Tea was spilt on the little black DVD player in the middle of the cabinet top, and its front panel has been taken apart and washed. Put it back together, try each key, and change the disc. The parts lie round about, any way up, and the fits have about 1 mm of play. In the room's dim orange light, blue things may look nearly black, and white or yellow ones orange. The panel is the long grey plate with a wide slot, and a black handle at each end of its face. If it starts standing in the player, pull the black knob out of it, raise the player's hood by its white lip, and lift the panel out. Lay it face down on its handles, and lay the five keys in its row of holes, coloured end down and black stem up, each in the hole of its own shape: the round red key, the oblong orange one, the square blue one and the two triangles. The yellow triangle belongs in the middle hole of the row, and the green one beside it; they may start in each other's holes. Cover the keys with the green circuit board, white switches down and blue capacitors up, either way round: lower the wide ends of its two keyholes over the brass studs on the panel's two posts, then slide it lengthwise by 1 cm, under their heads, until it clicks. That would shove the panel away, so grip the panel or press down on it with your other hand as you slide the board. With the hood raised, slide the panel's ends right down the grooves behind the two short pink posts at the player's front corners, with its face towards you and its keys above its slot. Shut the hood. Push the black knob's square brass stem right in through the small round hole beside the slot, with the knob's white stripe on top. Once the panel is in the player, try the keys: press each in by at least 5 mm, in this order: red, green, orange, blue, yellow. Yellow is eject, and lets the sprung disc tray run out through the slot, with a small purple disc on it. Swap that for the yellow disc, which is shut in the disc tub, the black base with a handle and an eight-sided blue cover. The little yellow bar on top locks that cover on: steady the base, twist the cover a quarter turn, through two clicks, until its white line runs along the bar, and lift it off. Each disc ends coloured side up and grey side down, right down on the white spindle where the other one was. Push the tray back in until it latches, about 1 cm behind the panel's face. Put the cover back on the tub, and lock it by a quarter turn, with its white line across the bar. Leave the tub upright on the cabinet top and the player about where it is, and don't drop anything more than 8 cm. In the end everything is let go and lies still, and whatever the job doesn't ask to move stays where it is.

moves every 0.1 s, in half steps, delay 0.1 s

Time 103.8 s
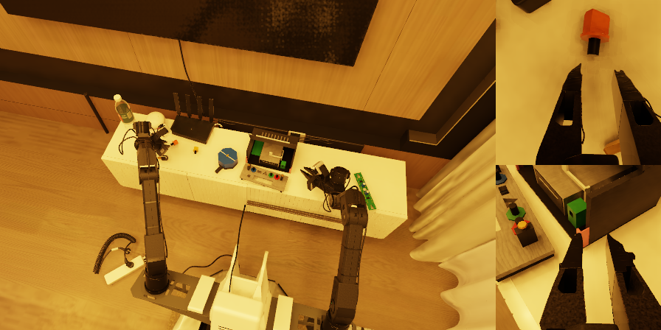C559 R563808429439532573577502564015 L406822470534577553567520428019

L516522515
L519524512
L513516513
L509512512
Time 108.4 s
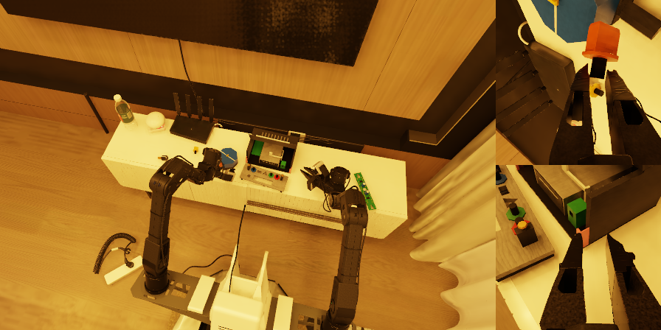C559 R563808429439532573577502564015 L468812438508572569459566437010

L575494480507522529491
L577496479507522527491
L576498482505522528491
L576498484505522530491
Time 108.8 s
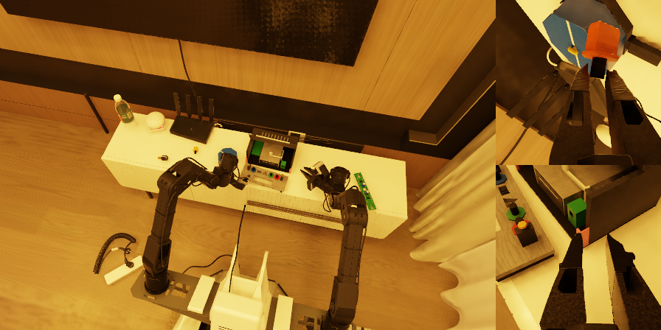C559 R563808429439532573577502564015 L481811434503570572436557448010

L575496486505520530491
L575496486505520528491
L574496490505520530491
L573496495503520530491
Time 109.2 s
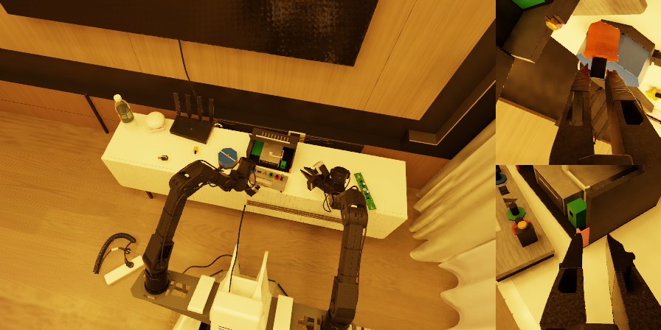C559 R563808429439532573577502564015 L495811431498567574418542460010

L572496499503518528491
L546496501502510516491
L540498505501510514491
L537498508503510520491
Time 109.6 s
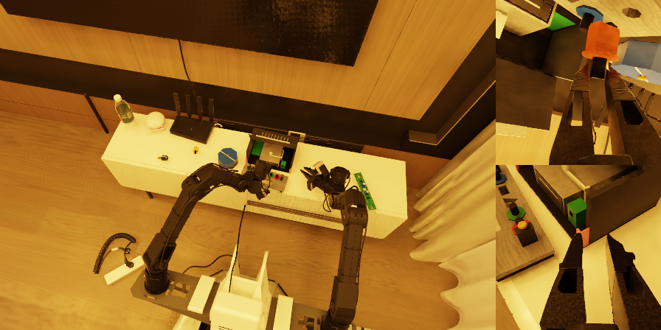C559 R563808429439532573577502564015 L506811430495566575409527470010

L539498509502510518491
L532502503500508510491
L515502513
L507506519501500504491
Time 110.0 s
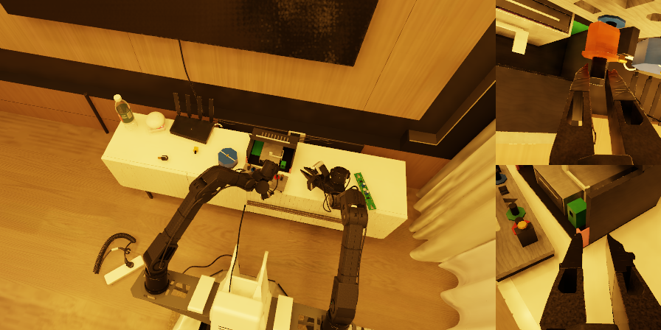C559 R563808429439532573577502564015 L512811431493565576405518476010

L505506519
L504506517
L500508518501500504491
L501506520
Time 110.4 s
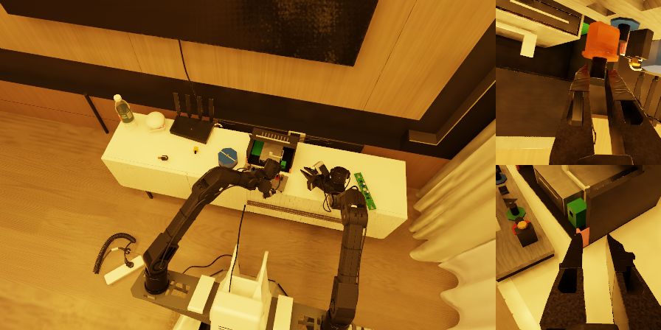C559 R563808429439532573577502564015 L515811433493564576404517477010

L500508518500500502491
L499504513
L498502509
L497500505
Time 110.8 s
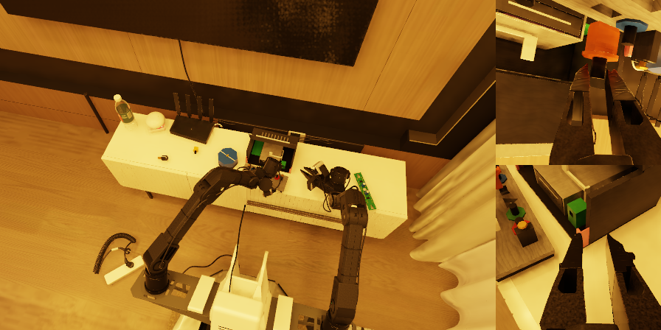C559 R563808429439532573577502564015 L515812435492564576404516477010

L497500505
L497500505
L497502505
hold
hold
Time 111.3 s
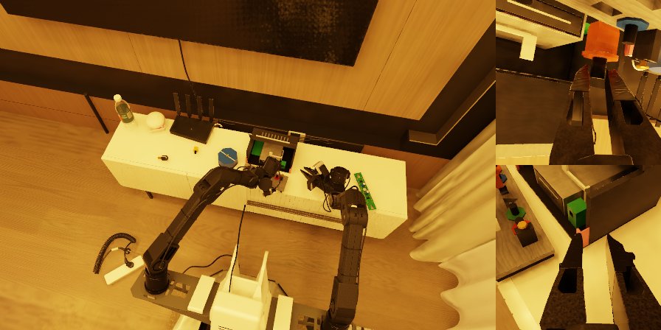C559 R563808429439532573577502564015 L515812436492564576404516477010

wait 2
L502504501499506504491
L503508503498510507491
L501510504499506504491
L499510502
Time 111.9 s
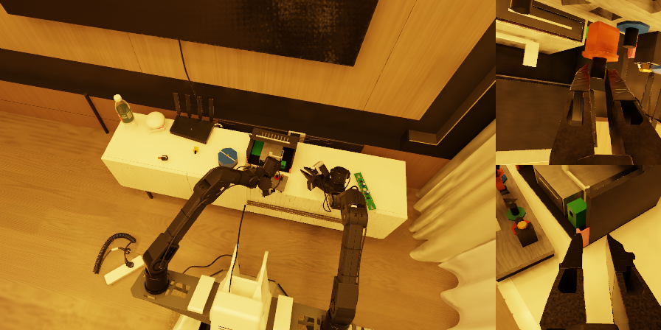C559 R563808429439532573577502564015 L515814436493565576403512481010

L500508500
L500508500
L500506498
L498504499
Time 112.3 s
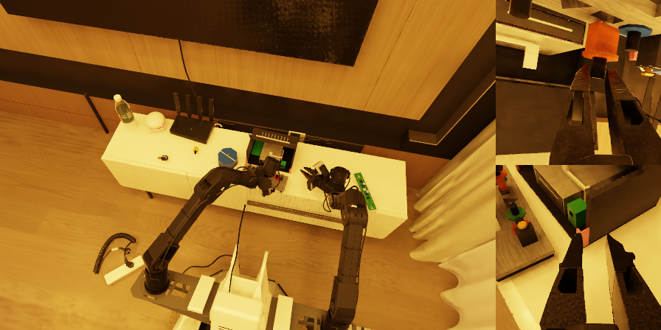C559 R563808429439532573577502564015 L515814437494564576403512481010

hold
hold
hold
hold
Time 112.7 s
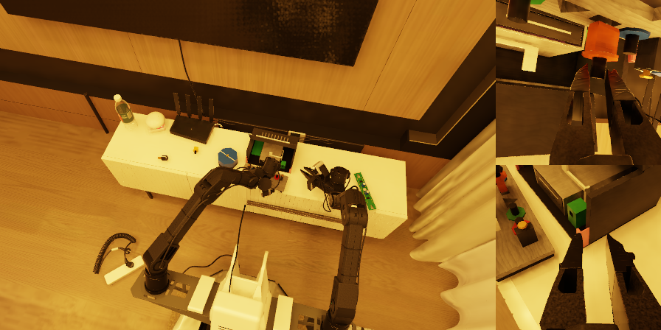C559 R563808429439532573577502564015 L515815437493564576402512481010

hold
hold
L500504500
L500506500
L500506500
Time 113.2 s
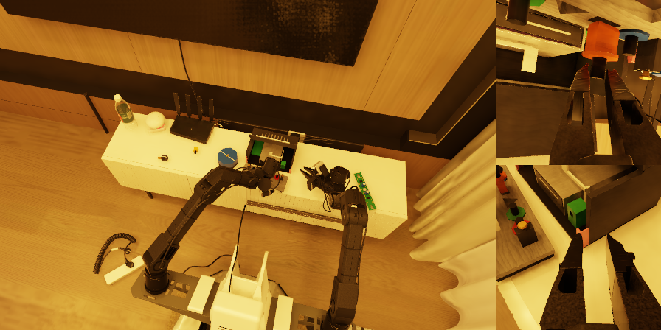C559 R563808429439532573577502564015 L515815437494564576403512481010

L500508500
L501510498
L501510498
L500510498
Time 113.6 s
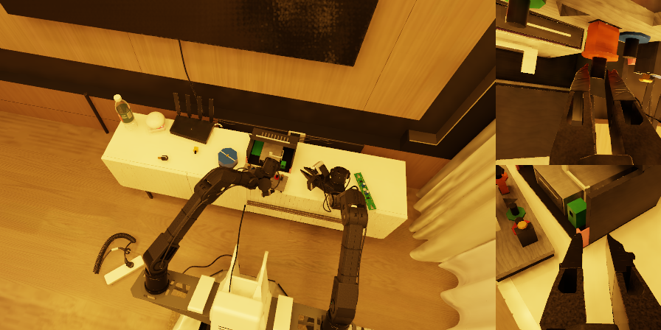C559 R563808429439532573577502564015 L515816437494564577403513481010

L500510498
L500510498
L499510496
L499510496
L499510496
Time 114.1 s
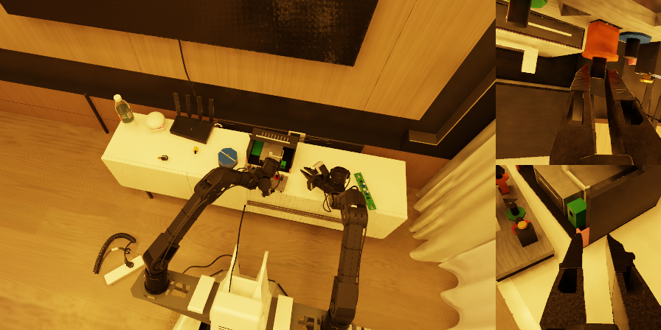C559 R563808429439532573577502564015 L515816437494564577403513481010

L500508498
L500508498
L500508498
L500508498
L500506498
L500506498
L500506498
L500506498
L500506498
L500506498
L500506498
L503500497
L507494496
L507490494
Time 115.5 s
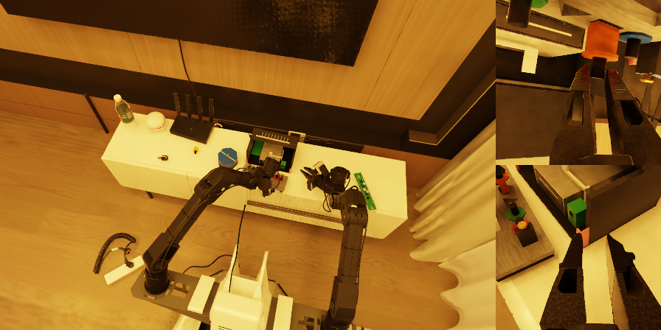C559 R563808429439532573577502564015 L515816437493564577403513481010

L504486493500502498491
L502488493
L501488494
L503488495
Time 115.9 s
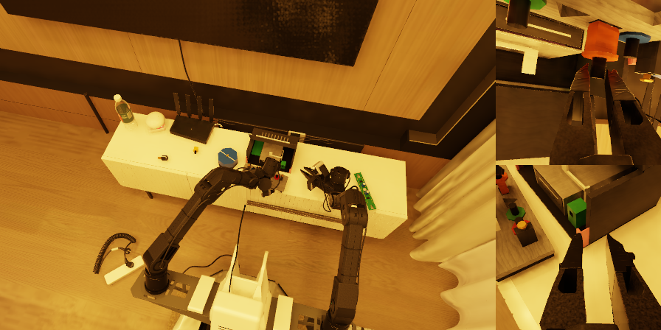C559 R563808429439532573577502564015 L515816437493564576402512481010

L503488497
L502484501
L502484501
L502484501
L500486502
L500488502
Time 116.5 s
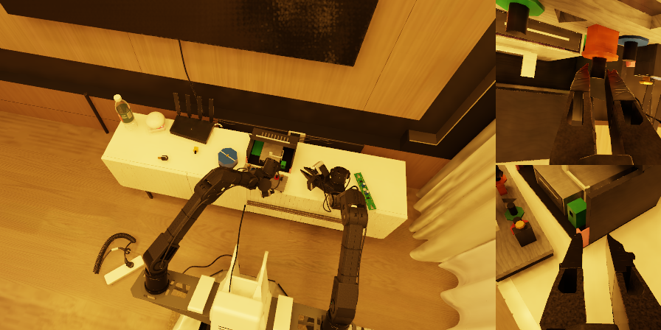C559 R563808429439532573577502564015 L515816436493565576402511482010

L502492501
L502496500
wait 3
L498500500
L498502499
L498508499
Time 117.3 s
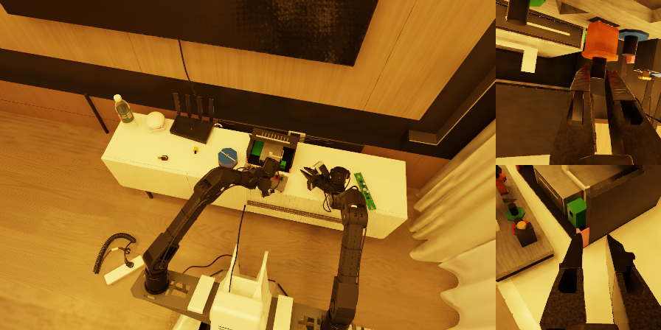C559 R563808429439532573577502564015 L515815436494565576402512482010

L496512501
L495512503
L495510505
L499510504
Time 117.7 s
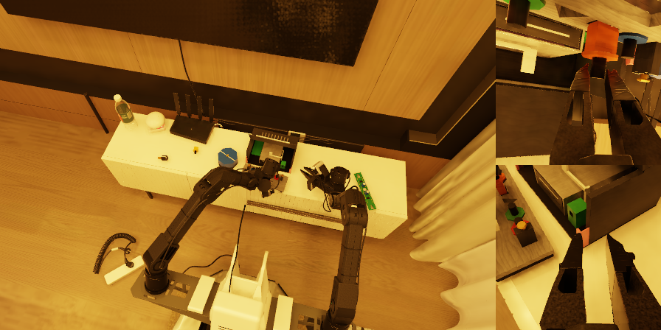C559 R563808429439532573577502564015 L515816436494564576403513481010

L499510502
L499510502
L499508502
L500506502
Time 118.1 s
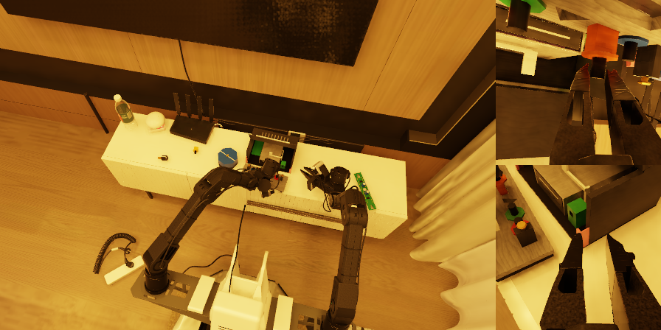C559 R563808429439532573577502564015 L515816436494564576403513482010

L500508500
L500508500
L500506500
L500506500
L500506500
L500506500
hold
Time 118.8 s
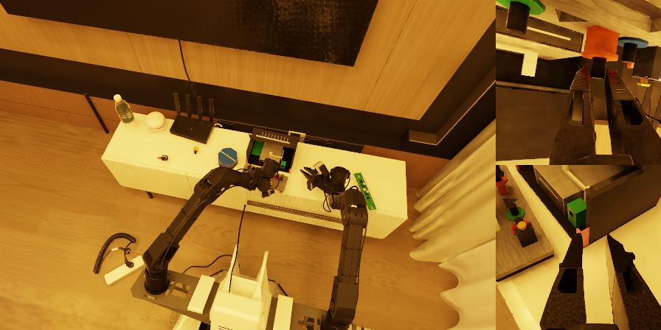C559 R563808429439532573577502564015 L515816436494564577403513482010

hold
hold
L498506500
L498512500
L498518499
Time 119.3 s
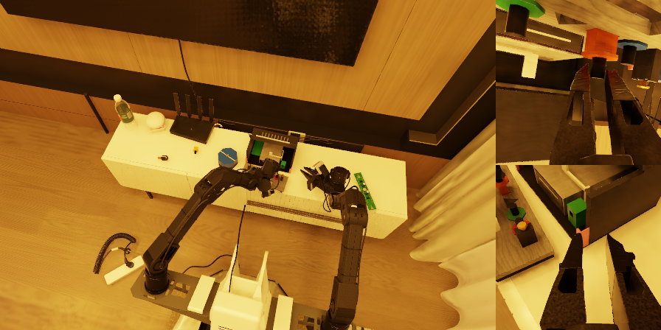C559 R563808429439532573577502564015 L515817437495564577403514482010

L498518499
L497516497
L497514497
L495510497497500503514
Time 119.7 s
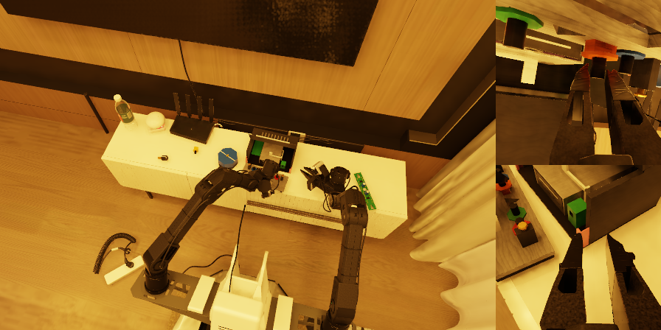C559 R563808429439532573577502564015 L515819437495564577403514482010

L498500499499498502505
hold
L500492502
L500490502
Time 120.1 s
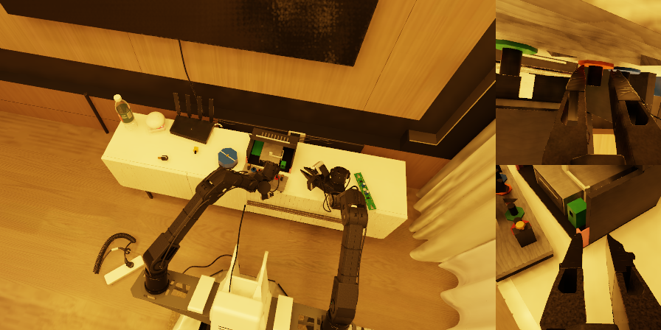C559 R563808429439532573577502564015 L515822436494566575402511482015

L500492502
L500494502
L502470483501498498500
L504444464502498493500
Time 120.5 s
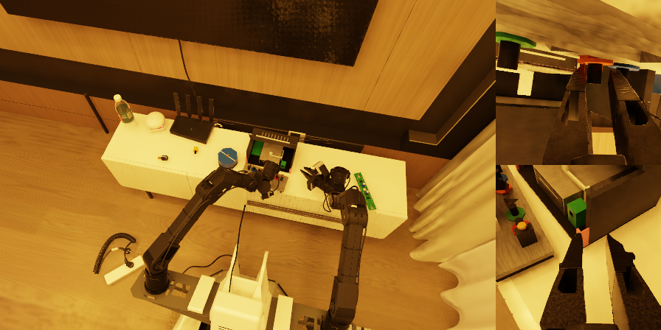C559 R563808429439532573577502564015 L514821436493565576403512481014

L487442472502490483500
L471460489502482473500
L458482504500478473505
L455492511500476473505
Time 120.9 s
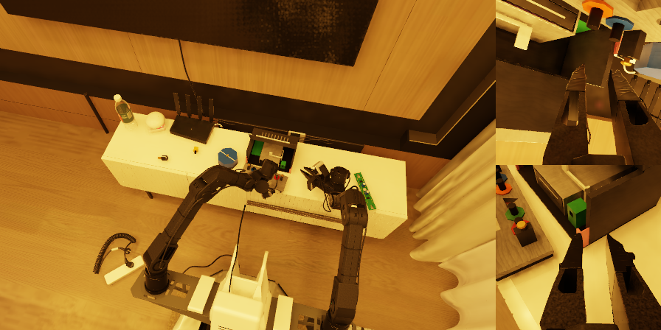C559 R563808429439532573577502564015 L512811432495564576408526472015

L460494512501476471500
L460496512501478471500
L458496512502478473500
L458498512500476473500
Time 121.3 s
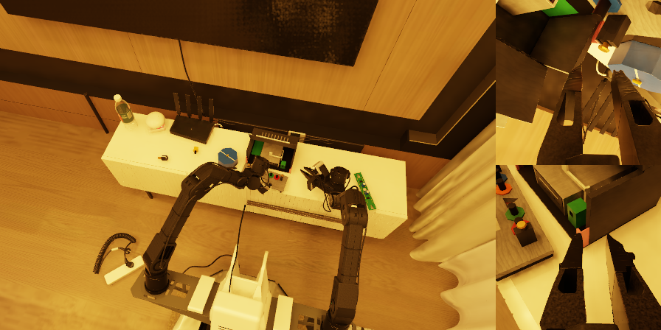C559 R563808429439532573577502564015 L504809435496565576421545457019

L460502512499476471500
L460502512501476471500
L460504512502476473500
L459504510500478473500
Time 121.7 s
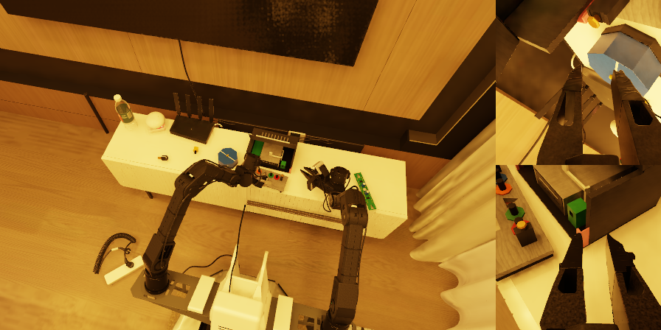C559 R563808429439532573577502564015 L497809437496565576441560445019

L460504512500478473500
L458504512501476471500
L460506512501476471500
L459506510500476473500
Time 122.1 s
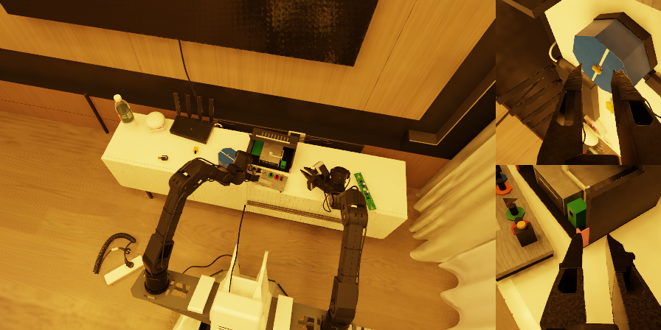C559 R563808429439532573577502564015 L490809440498566575465570438019

L460506512500476473500
L460506512499476471500
L460506512499476471500
L460506512500476473500
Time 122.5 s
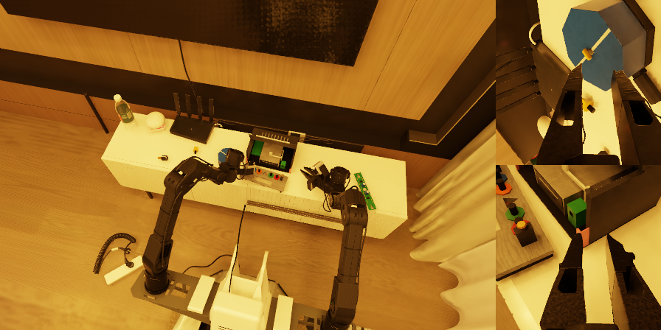C559 R563808429439532573577502564015 L482810442499566575492575434019

L460506512502476473500
L460508512500476473500
L457508510499478471500
L460506512499478471500
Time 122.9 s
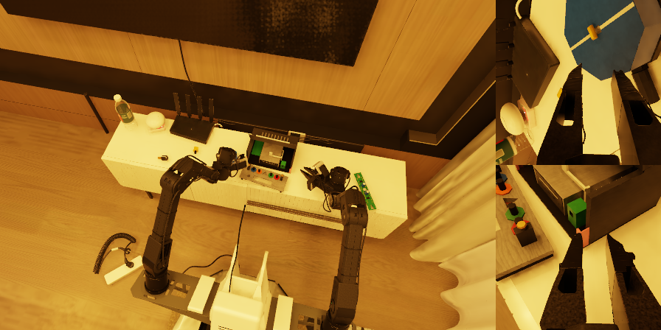C559 R563808429439532573577502564015 L475811444500566575519573435019

L458506512500476473500
L460508512500476473500
L459510510500476473500
L459510510499476471500
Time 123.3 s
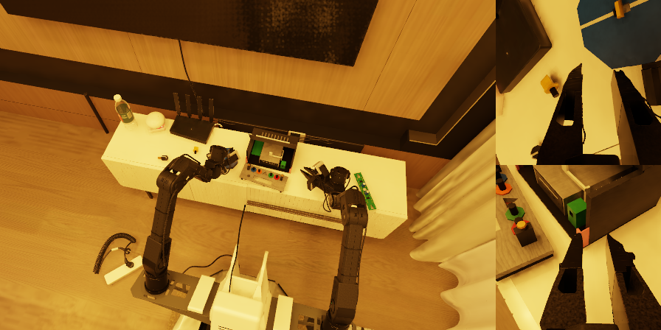C559 R563808429439532573577502564015 L468812447501566575545567440019

L460508512499476471500
L460508512498476474500
L460510512498476474500
L460512512497476472500
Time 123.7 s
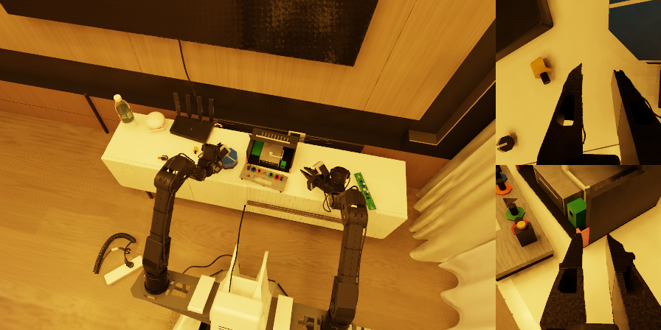C559 R563808429439532573577502564015 L461814449502567574567554450019

L459514510497474472500
L459516510498474474500
L462516511498476474500
L460518512498476474500
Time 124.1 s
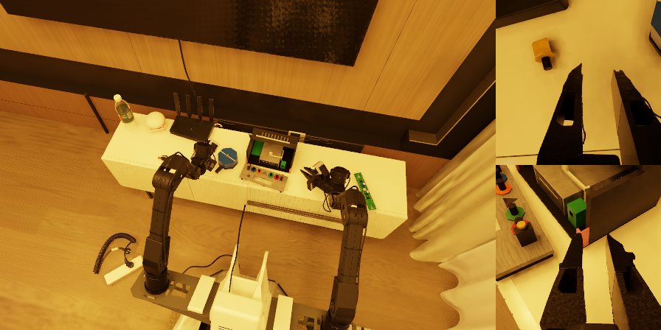C559 R563808429439532573577502564015 L454815452502567574585537463019

L460520512498476474500
L459520510498476474500
L461522509498478474500
L467520508499480478500
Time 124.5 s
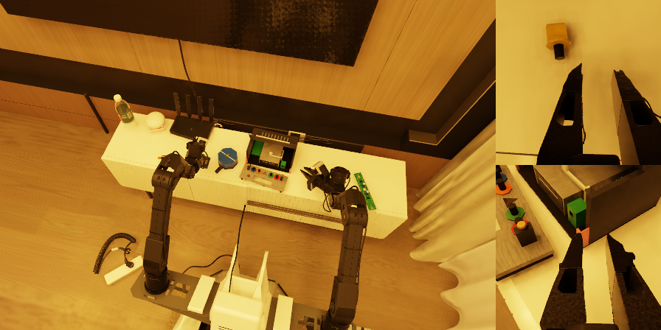C559 R563808429439532573577502564015 L447818454504567574596518479019

L473518507498484484500
L486512503498492492500
L488510503499494494500
L488508503500492490500
